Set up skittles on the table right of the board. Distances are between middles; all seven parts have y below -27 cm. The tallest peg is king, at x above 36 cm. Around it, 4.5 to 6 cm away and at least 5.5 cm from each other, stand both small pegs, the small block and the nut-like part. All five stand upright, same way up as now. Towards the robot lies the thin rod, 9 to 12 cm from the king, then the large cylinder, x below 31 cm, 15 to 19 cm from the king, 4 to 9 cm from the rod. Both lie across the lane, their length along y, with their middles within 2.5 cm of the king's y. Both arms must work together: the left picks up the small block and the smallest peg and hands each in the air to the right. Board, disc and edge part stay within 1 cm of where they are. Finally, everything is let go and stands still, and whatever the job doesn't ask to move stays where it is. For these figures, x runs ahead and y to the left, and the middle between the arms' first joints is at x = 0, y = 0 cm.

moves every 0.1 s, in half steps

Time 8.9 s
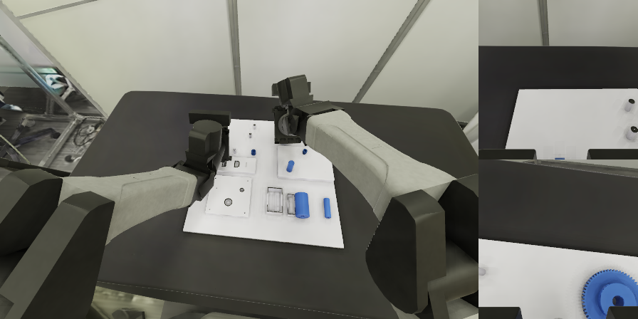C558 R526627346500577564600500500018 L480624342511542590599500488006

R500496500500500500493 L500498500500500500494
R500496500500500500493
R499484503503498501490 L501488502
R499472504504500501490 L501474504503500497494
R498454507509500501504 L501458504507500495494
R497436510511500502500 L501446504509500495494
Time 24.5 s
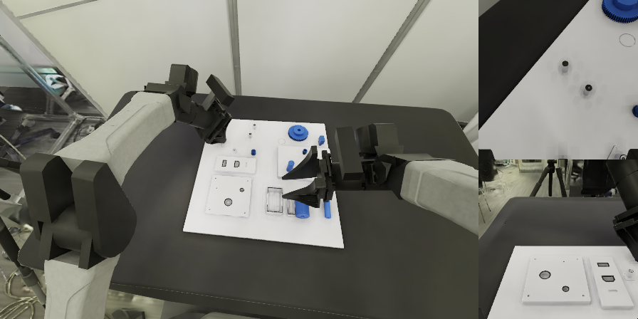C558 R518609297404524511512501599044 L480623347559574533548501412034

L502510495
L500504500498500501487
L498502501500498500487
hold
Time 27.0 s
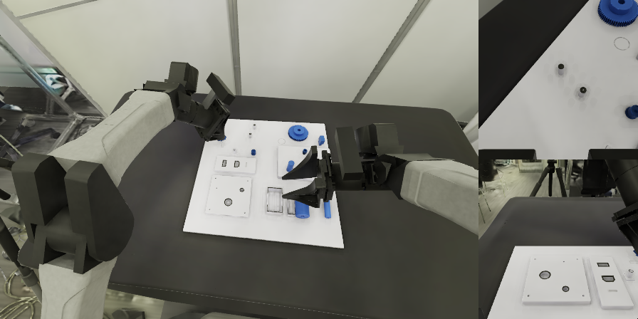C558 R518609297404524511512501599044 L481620345560573533547501412007

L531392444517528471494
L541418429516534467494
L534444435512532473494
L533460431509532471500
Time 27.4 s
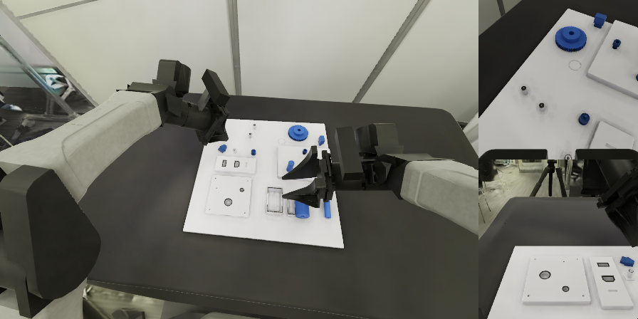C558 R518609297404524511512501599044 L486612335573563527536498407000

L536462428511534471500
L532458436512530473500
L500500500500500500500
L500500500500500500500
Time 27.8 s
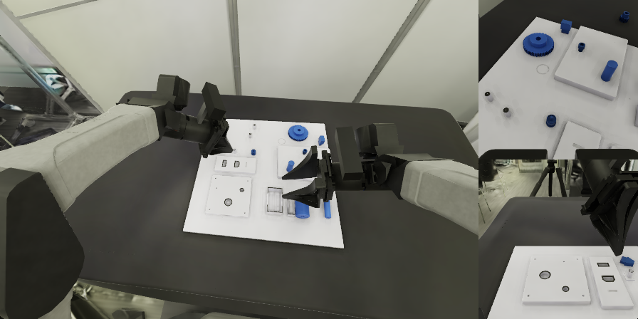C558 R518609297404524511512501599044 L488614328579558519528494404000

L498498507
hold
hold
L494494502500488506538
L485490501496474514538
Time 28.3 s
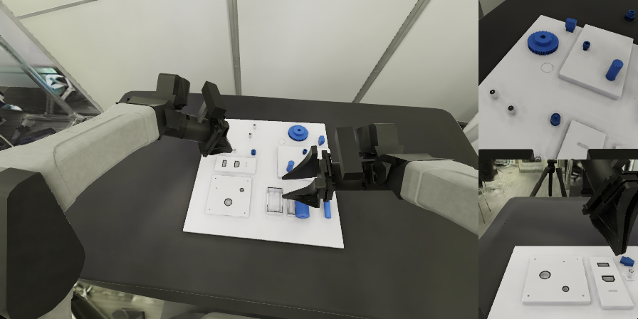C558 R518609297404524511512501599044 L488615328578559521531494405019

L475488496490462520530
L471470495492456524509
L475456500496456525500
L473454501496454525500
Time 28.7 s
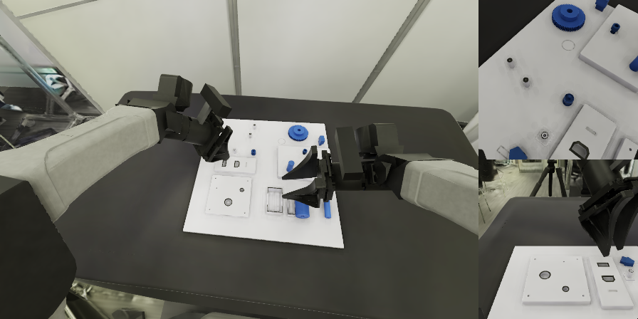C558 R518609297404524511512501599044 L483616328564570531550492414039

L478464499498466518500
L478476497498468518500
L477478495498468518500
L478478493498470518500
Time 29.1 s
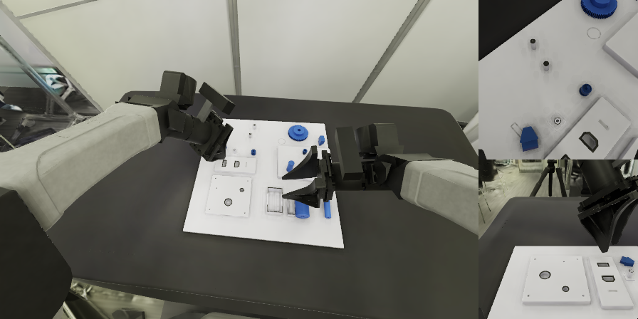C558 R518609297404524511512501599044 L480616327551578536563494423039

L481474494499470515500
L482474496499470515500
L480476497500468517500
L487470498502476512500
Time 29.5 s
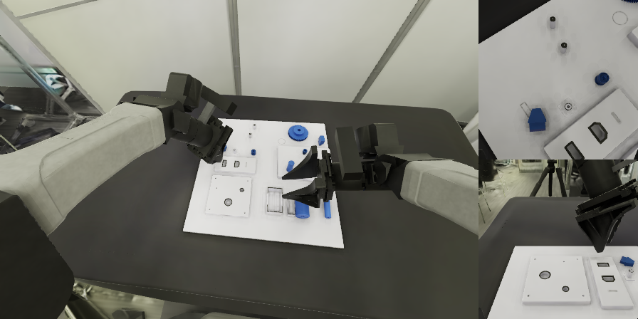C558 R518609297404524511512501599044 L477618326538584539574497433039

L495466504506486506500
L499462504509492501500
L502460506508496499500
L504460505508498499500
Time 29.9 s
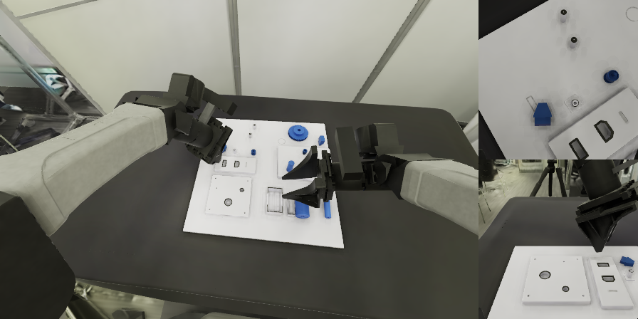C558 R518609297404524511512501599044 L476618326534585540577499436039

L506460504510500499500
L506462506510500499500
L506472504508500497500
L503488503
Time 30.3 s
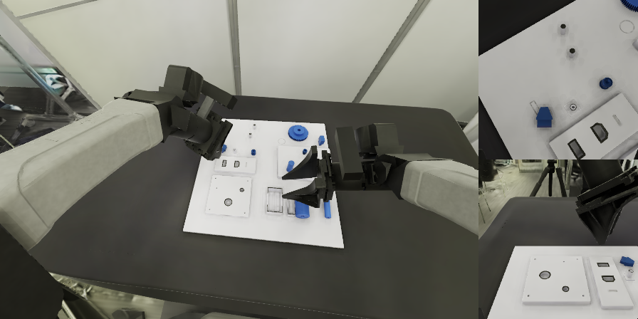C558 R518609297404524511512501599044 L476613326535583543577501436039

hold
L500506500
L500506500
L500506500
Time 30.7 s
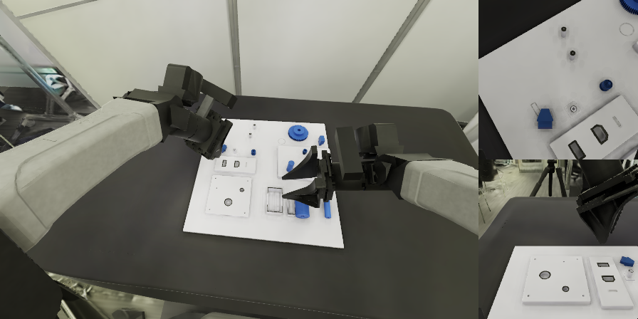C558 R518609297404524511512501599044 L477613326535583544577501436039

L499508498
L499506498
L499508498
L499508498
L499508498
L499508498
L499508498
L499506498
L499506498
L499506498
L499506498
L499506498
L504506511
L509504526
L517502553496498501500
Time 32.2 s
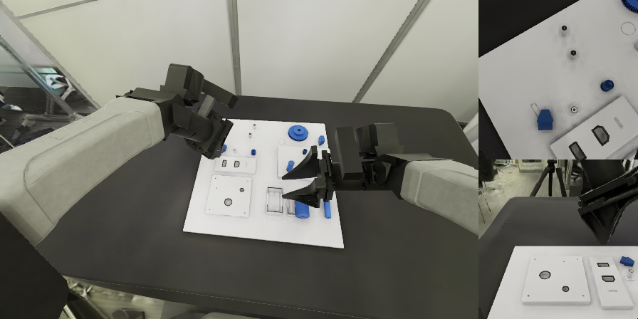C558 R518609297404524511512501599044 L477614328534584542577500436039

L525496578
L526506574
L521518558
L511534532502498499500
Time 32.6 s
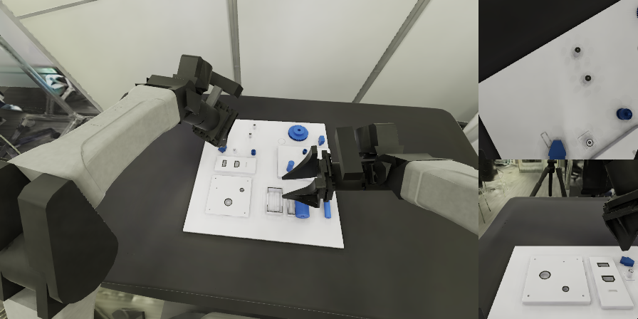C558 R518609297404524511512501599044 L480615337534584542578500437039

L509538518
L507536513
L504536505
L501542496
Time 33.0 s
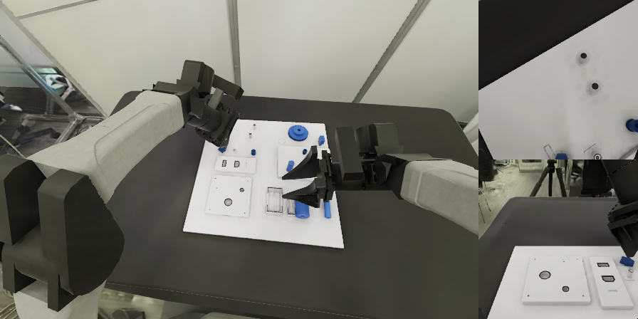C558 R518609297404524511512501599044 L481619340535582544578501437039

L500542494495500504500
L501540496495500504500
L501540497
L501542497
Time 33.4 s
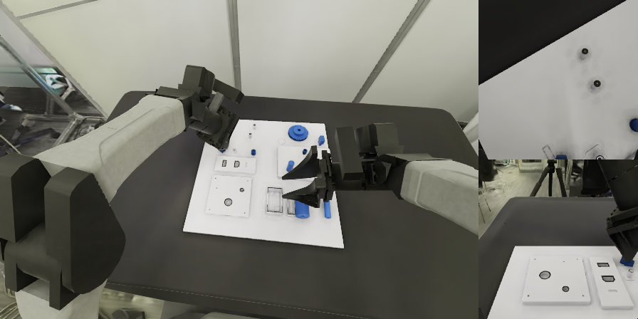C558 R518609297404524511512501599044 L481622340535583544578501437039

L501544496495500504500
L500538494495500504500
L501530496
L501524496
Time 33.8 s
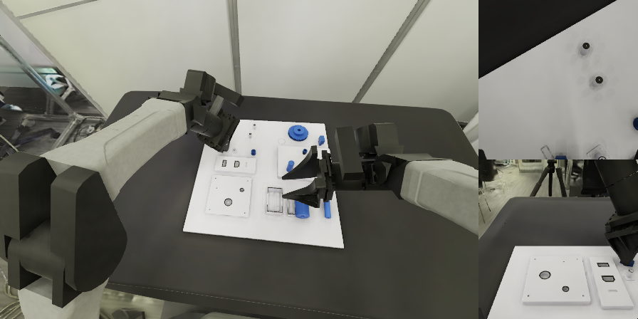C558 R518609297404524511512501599044 L480624339535583544578500437039

L501522497
L501522497
L501522497497500503493
L501520497496500501493
